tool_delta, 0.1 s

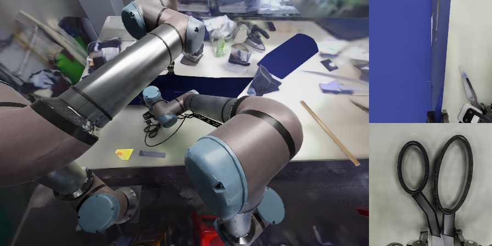R -137 754 359, 0 100 0, -57 0 82, 31. L -55 460 510, 0 100 0, 3 0 -100, 9. Camera 769, 2 90 44, 100 -2 0

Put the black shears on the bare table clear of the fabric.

R493493474500500494469 L500500500500500500491
